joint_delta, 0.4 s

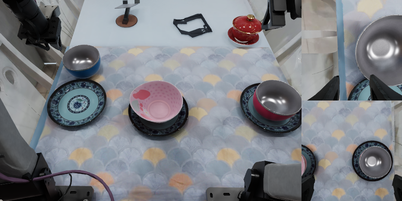R joints -12 74 90 -79 -5 -11, 274 -274 301, 46 0 -89, 0 -100 0, 90. L joints 10 111 91 -56 3 10, 416 298 124, 24 0 -97, 1 -100 0, 34. Camera -86 -9 553, 58 2 -82, 1 -100 -1

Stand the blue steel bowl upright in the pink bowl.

L487563493571497488499
